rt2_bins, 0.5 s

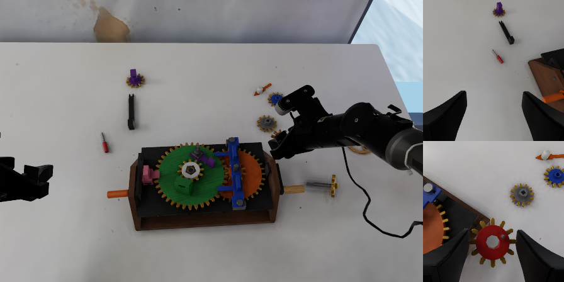R 361 -175 111, 42 35 -84, 57 -82 -5, 54. L 243 310 202, 65 -14 -74, -22 -98 0, 67. Camera 2 4 683, 52 -3 -85, -2 -100 2

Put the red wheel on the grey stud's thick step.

0 118 181 155 129 145 116 143 128 128 128 128 128 128 83
